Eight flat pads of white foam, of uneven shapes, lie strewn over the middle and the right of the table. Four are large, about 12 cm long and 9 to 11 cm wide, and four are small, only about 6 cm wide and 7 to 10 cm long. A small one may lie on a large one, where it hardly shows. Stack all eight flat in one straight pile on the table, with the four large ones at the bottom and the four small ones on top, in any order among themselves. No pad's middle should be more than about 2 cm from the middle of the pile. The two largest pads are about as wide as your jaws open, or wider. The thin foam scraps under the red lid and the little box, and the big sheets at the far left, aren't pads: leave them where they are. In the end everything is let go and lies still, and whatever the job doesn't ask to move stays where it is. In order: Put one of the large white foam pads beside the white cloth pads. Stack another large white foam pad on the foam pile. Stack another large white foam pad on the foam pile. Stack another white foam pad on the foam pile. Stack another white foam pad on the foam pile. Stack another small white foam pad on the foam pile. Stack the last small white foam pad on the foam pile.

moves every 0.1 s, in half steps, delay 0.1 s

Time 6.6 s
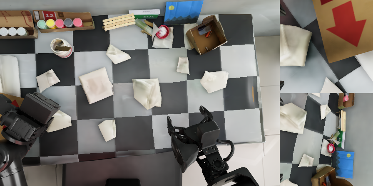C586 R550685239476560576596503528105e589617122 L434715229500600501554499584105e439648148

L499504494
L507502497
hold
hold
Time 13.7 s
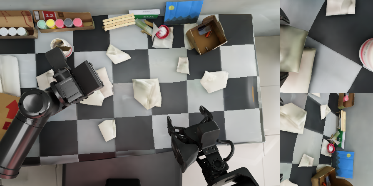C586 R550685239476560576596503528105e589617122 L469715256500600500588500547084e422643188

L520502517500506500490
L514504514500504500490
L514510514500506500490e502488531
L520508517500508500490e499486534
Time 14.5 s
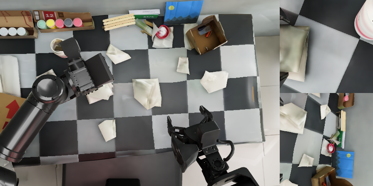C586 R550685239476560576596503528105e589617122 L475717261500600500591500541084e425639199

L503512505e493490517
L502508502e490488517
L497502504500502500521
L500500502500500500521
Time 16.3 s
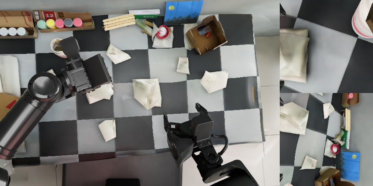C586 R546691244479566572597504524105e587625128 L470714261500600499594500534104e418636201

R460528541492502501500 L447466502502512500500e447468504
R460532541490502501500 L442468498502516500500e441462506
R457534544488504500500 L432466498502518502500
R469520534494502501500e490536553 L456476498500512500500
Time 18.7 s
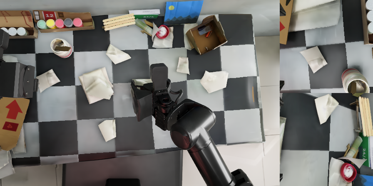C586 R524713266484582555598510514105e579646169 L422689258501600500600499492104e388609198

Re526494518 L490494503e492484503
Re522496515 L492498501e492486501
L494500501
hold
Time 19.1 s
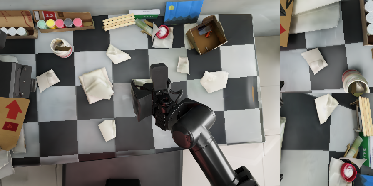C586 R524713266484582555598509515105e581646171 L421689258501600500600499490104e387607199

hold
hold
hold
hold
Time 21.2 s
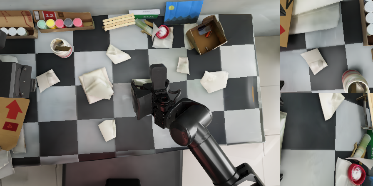C586 R524720266484582555599510514105e583646174 L420689258500600500600500490104e387607199

R500508500
R500508500
R500508500
R498508500
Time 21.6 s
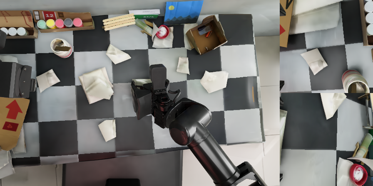C586 R524721267484582555599510514105e583646175 L420689258500600500600500490104e387607199

R500500500
R500500500
hold
hold
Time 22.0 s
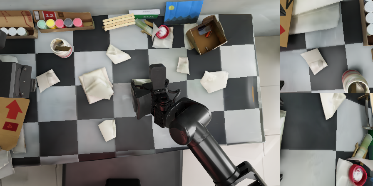C586 R524721267484582555599510514105e583646175 L420689258500600500600500490104e387607199

hold
R492498497502502500500
R484496496
R485502494501500494500
R491506495502500488500
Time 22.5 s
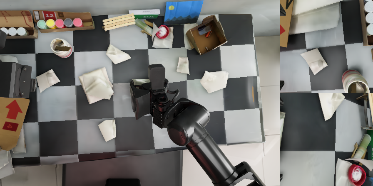C586 R523721266486582556599508513105e582646175 L420689258500600500600500490104e387607199

R492506499502500488500
R492504499502500488500
R494500499501498494493e504498513
R494496497500498500493e512496512
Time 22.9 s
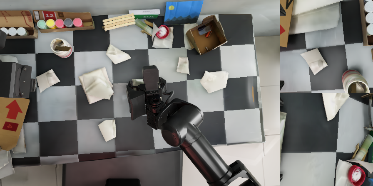C586 R522722266492582556599501513104e580647176 L420689258500600500600500490104e387607199

R502496498500500498486
R498496498500500500488
R497498495500498500487
R499498496500498500488
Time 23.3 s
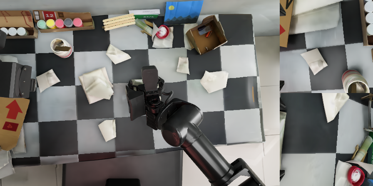C586 R523721266493582556599500513096e581646177 L420689258500600500600500490104e387607199

R499490496500500500486
R499484496500500500493
R498470498500500500493e516494504
R502458500500500500493e520494505
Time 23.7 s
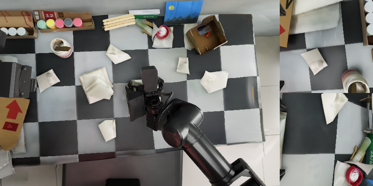C586 R523719265493583556599500513096e582646177 L420689258500600500600500490104e387607199

R497462504
R497470504
R502484502
R502494500
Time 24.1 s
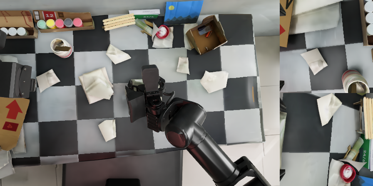C586 R522713266492582556599500513096e584645177 L420689258500600500600500490104e387607199

hold
hold
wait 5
R488498502500498500490
R473498504500494500490
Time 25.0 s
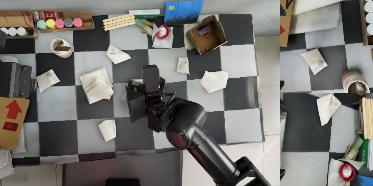C586 R522713265493582556599500513096e583646178 L420689258500600500600500490104e387607199

R445498506500488500490
R424498507500484500490
R426496507502484502490
R428496508502484502490
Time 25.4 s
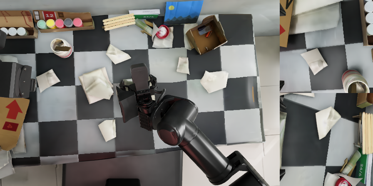C586 R511712267488582556598500522095e578647182 L420689258500600500600500490104e387607199

R426498507500482500490
R416496508500482500490
R418496510500482500490
R418496508500482502490e468494556
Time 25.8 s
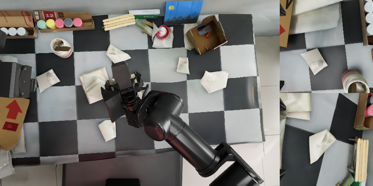C586 R497713268482583553594500533095e571647189 L420689258500600500600500490104e387607199

R420496511500482500490e469492558
R423496513502482500490
R428496510502484500490
R441498506500486500490
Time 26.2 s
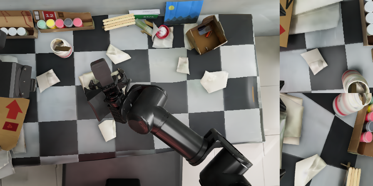C586 R483712270476582551590500543095e565646198 L420689258500600500600500490104e387607199

R451498505500488500490
R471498504500494500490e491488533
R475504502500494500490e495488532
R479508505502494498490
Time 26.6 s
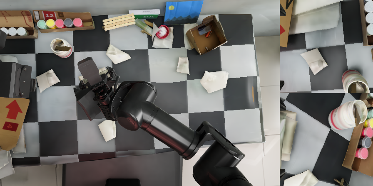C586 R476713270472583549588501548095e561645203 L420689258500600500600500490104e387607199

R479508503502494498490
R478504501
R482504501500496500490e497490524
R484502502e498488526
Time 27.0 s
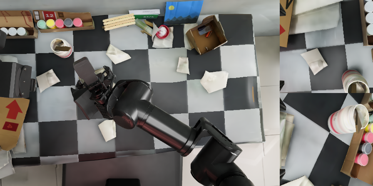C586 R472714270471582549587501550095e559644206 L420689258500600500600500490104e387607199

R493502503
R498506502
R498510500
R496510501
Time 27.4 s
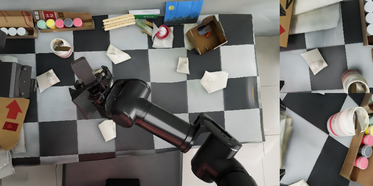C586 R472716271472582549586500550095e559642208 L420689258500600500600500490104e387607199

R494504499500498500514e502492514
R494498499500498500511e504492515
R498498502502496500508
hold
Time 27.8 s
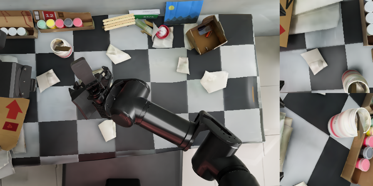C586 R471716271471582549586500551104e559642210 L420689258500600500600500490104e387607199

hold
hold
hold
hold
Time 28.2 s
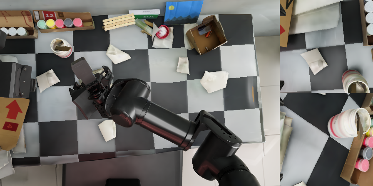C586 R471716270471582549586500552105e560642210 L420689258500600500600500490104e387607199

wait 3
R502492500
R506484501
R530478500498492498500
R552476502496486497500
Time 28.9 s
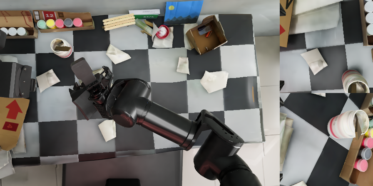C586 R473714269469583547584501554105e564641211 L420689258500600500600500490104e387607199

R572482504499482496500
R574490505499482496500
R575496501497480495500
R573498498497480495500
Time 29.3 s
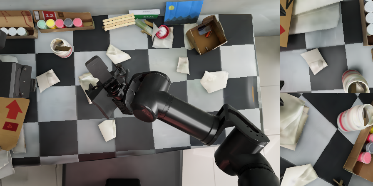C586 R487712269465585540576501565105e577637213 L420689258500600500600500490104e387607199

R575498499499480496500
R577498497499478496500
R550500501499486496500
R550500503501488496500
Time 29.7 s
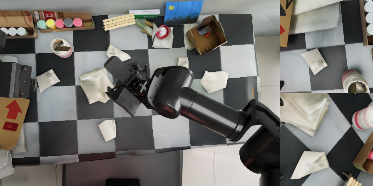C586 R500712269463586534567500574105e589631215 L420689258500600500600500490104e387607199

R557498496498482498500
R581502500499480494500
R548500503501488496500
R546500501501488496500
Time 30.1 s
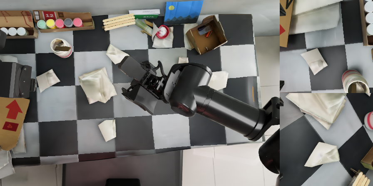C586 R512712268461588528558500581105e598625216 L420689258500600500600500490104e387607199

R557498494499482496500
R583502500499480492500
R550500503499488496500
R546500501499488496495
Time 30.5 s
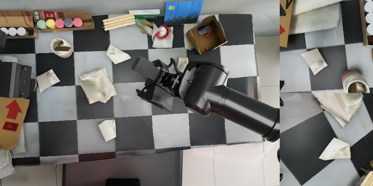C586 R523712267460589522548500588105e605619216 L420689258500600500600500490104e387607199

R557500496499482496495
R581502500501480494500
R550500501501488496500e524484487
R549502499501488496500e520486487
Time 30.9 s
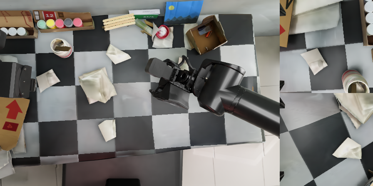C586 R535712267460590516538500593100e611614215 L420689258500600500600500490104e387607199

R555500494499484496500
R581504496499482492500
R550502501501488496500
R550502501501488496500
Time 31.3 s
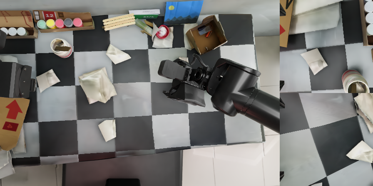C586 R545712266461591511527500596100e616609213 L420689258500600500600500490104e387607199

R561502497499482496500
R583504500499482492500
R554504502501490494500
R551502499501488496500
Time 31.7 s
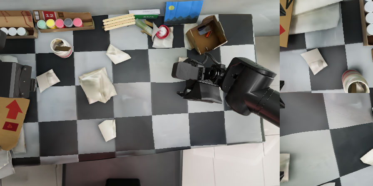C586 R557712265463593506516500599100e619605211 L420689258500600500600500490104e387607199

R561500497499482496500
R583504500499482492500
R550502501501490496500
R551502499501488496500
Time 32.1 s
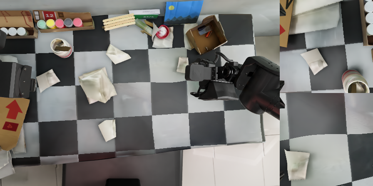C586 R568712264465593501505500600100e621603209 L420689258500600500600500490104e387607199

R561502497501482496500
R581504500501482492500e510496483
R555502500501490494500e506500487
R541502498501492496500
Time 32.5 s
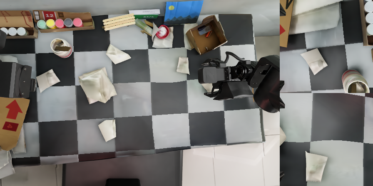C586 R580712264468595498493500600100e623601208 L420689258500600500600500490104e387607199

R541502496500488498500
R549504499501490496500
R540504500501492496500
R528502500500494498500
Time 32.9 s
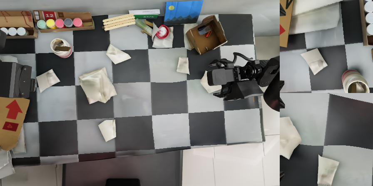C586 R587712263469595495485500599100e623601207 L420689258500600500600500490104e387607199

R524500499500494498500
R522502499501496496495
R518502501500496498495
R514500500
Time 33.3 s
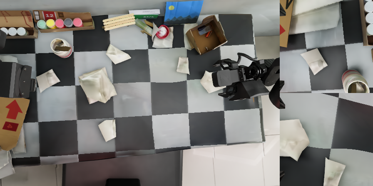C586 R590713263470595494481500598097e624601207 L420689258500600500600500490104e387607199

R514500502500496498500
R514502500
R512502500
R506502499
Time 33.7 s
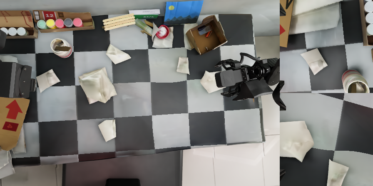C586 R593712263471595494480500598096e623601207 L420689258500600500600500490104e387607199

hold
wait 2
R504512499
R506524499
R502540498
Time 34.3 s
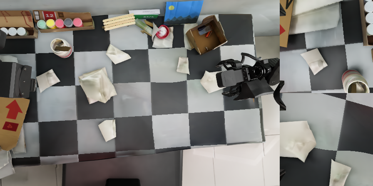C586 R594714263471596494480500598096e622602208 L420689258500600500600500490104e387607199

R500548498
R501540496
R501528496
R500508498500500500493
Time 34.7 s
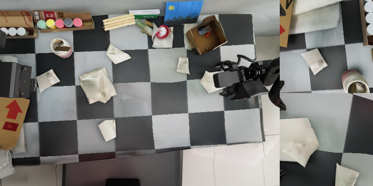C586 R595721263471596494480500598096e620606209 L420689258500600500600500490104e387607199

R500496498500500500493
R500490500500500500486
R502488502500502500486
R499492504500500500486
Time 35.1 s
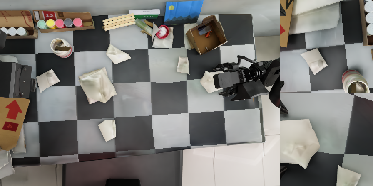C586 R595720262471596494480500598081e620606209 L420689258500600500600500490104e387607199

R499496504502500500486
R497498504502500500486
R498498502500500500488
R498498500500500500490
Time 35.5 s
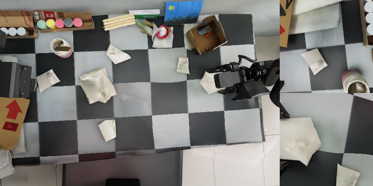C586 R595720263471596494480500598074e620605209 L420689258500600500600500490104e387607199

R500500502500500500493
R500500502500500500493
R498492502
R498482502
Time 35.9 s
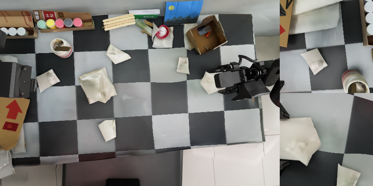C586 R595720262471596494480500598073e621604208 L420689258500600500600500490104e387607199

R500466502
R501456504
R499460504
R499470504
